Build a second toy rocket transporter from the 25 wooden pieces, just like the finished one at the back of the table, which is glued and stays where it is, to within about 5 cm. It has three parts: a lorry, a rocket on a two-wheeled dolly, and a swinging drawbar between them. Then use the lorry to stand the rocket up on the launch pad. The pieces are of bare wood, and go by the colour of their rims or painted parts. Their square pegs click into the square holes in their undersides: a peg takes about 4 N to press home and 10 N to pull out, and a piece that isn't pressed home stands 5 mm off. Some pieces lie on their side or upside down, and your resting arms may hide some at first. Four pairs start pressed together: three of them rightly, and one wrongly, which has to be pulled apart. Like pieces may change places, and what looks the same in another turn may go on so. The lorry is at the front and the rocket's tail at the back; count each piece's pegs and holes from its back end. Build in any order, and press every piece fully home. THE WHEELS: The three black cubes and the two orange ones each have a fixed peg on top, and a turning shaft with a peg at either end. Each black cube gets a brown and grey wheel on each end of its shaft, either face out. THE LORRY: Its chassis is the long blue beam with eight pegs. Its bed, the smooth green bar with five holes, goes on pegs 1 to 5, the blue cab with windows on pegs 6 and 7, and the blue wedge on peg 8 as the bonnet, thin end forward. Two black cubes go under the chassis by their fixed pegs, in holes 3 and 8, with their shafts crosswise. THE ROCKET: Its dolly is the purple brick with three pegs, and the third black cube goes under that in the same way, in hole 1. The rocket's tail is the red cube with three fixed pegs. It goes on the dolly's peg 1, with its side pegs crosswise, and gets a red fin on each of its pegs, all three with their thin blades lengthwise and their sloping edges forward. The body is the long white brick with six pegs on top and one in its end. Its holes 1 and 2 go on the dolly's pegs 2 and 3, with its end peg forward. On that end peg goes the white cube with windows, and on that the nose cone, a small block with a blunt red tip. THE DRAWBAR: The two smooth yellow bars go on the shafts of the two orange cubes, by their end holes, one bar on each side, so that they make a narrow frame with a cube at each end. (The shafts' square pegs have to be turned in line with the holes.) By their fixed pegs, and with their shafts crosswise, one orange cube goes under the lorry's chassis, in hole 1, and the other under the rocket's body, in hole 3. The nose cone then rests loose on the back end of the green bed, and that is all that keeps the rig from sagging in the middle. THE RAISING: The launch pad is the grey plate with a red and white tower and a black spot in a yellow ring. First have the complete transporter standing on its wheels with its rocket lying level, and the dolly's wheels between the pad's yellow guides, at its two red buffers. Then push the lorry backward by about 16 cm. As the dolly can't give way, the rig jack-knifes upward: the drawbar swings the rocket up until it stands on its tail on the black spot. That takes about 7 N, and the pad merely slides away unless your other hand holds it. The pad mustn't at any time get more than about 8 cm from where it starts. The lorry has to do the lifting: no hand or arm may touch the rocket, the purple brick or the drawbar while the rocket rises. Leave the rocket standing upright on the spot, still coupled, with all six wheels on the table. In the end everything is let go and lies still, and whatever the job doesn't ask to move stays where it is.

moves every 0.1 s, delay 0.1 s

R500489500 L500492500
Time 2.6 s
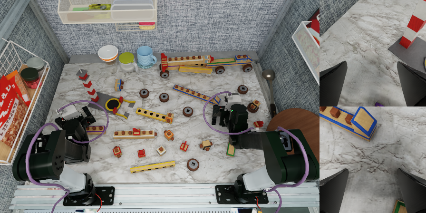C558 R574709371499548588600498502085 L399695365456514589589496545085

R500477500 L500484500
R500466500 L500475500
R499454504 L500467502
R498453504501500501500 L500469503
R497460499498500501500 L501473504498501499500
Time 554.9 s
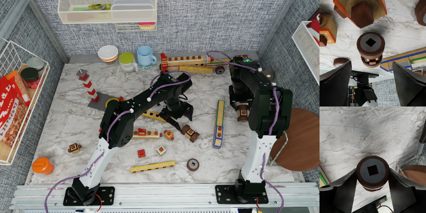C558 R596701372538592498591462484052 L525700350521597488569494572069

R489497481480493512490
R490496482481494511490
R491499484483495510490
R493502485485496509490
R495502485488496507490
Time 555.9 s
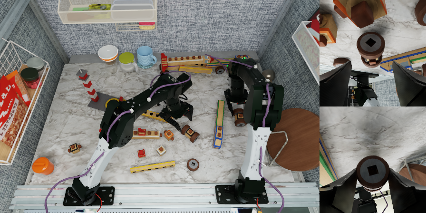C558 R592705367524595478597476498052 L525700350521597488569494572069

R500505493496498502490
R500504492496498501490
R500503491495498501490
R501502491495498501490
R501502491495498501490
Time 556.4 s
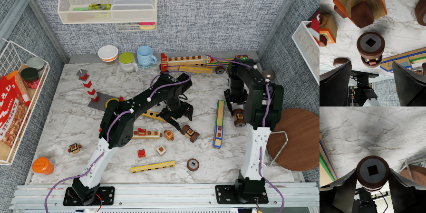C558 R592706368523595478597476498052 L525700350521597488569494572069

R501502491495498501490
R500501491496498501490
R500501491496498501490
R500501491496498501490
R501500492496498501490
R501500492496498501490
R500499493496499501490
R500499493496499501490
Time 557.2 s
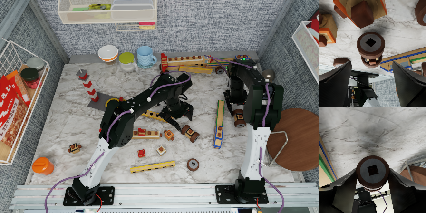C558 R592707367523595478597476499052 L525700350521597488569494572069

R500499493496499501490
R500499493496499501490
R501499493496499501490
R500499493496499501490
R500499493497499501490
R500499493497499500490
R500499493497499500490
R500499494497499500490
R500498494
R500498494497499500490
R500502494
R500505493
R500506493
R500508494498498500490
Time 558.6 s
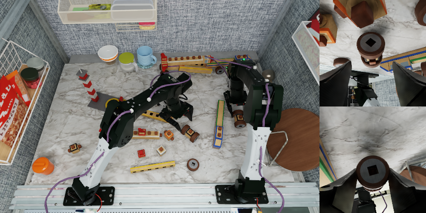C558 R592707366523594476597477500052 L525700350521597488569494572069

R500509496
R500507498
R500506499
R500505500
R500504499
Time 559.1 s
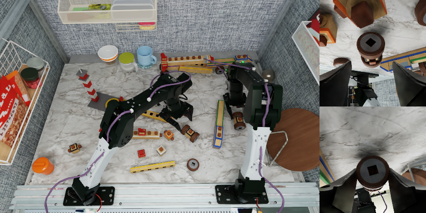C558 R592710366523594476597477501052 L525700350521597488569494572069

R500503498
R500502498
R500502498
R500502498
R500503498
R500503498
R500502498
R500502498
R500502498
R500502498
R500502498
R500502498
R500502498
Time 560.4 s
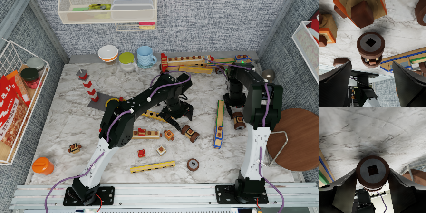C558 R592710366523594476597477502052 L525700350521597488569494572069

R500502498
R500501498
R500501498500500500514
R500501498500500500513
R500502498500500500512
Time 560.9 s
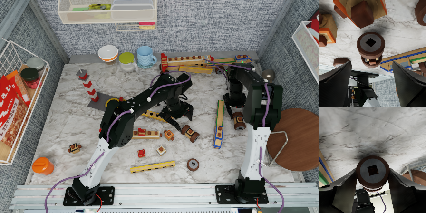C558 R592711365523594475597477502057 L525700350521597488569494572069

hold
R500497504
R500497504
R500497503
R499483504
R497470506
R488457501507502500500
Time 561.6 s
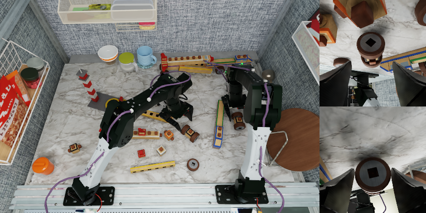C558 R592711364523594474597477502064 L525700350521597488569494572069

R481447497513504501500
R471452486519507502500
R463455481524508504500
R460465482528510506500
R459474488530511508500
